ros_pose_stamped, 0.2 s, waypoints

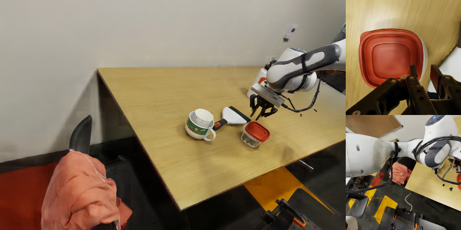R 507 -393 142, 1 -4 -100, 100 4 1, 24. Camera 278 624 683, 45 -68 -58, -67 -68 28
pose: {position: {x: 0.5070, y: -0.3929, z: 0.1419}, orientation: {x: 0.692, y: 0.722, z: -0.010, w: 0.019}}
gripper: {position: 0.0244}

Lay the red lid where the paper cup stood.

pose: {position: {x: 0.5115, y: -0.3969, z: 0.1156}, orientation: {x: 0.692, y: 0.722, z: -0.010, w: 0.027}}
gripper: {position: 0.0243}
